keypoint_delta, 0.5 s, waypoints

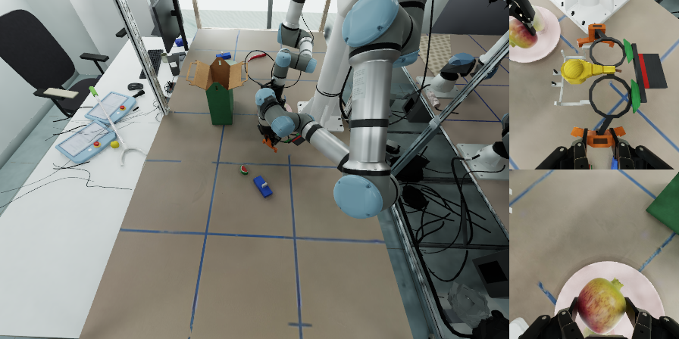R 116 915 1074, -12 99 -12, -68 0 73, 76. L 87 836 742, 15 98 14, 68 1 -73, 39. Camera 996, 1 83 57, 100 -1 0

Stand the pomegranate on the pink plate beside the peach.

R500505498472500530527499470 L500500500474499528526500472
